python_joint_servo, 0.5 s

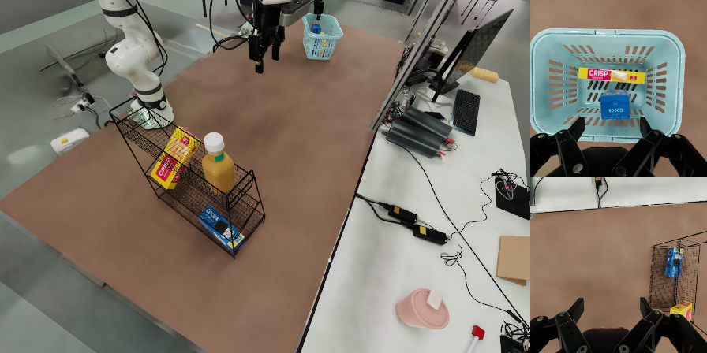R joints 6 -3 -6 -93 -1 97 4, 571 -522 475, 10 -2 -100, -7 -100 1, 89. L joints 6 -30 -2 -156 2 133 -29, 385 569 231, 9 6 -99, 54 -84 0, 89. Camera 860 -1146 865, -22 54 -81, 88 47 7
right.servo_j([0.110, -0.049, -0.103, -1.618, -0.014, 1.693, 0.074])
right.gripper.move(0.089)
left.servo_j([0.106, -0.529, -0.040, -2.730, 0.041, 2.314, -0.506])
left.gripper.move(0.089)

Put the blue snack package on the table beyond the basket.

left.servo_j([0.132, -0.340, -0.055, -2.783, 0.061, 2.551, -0.529])
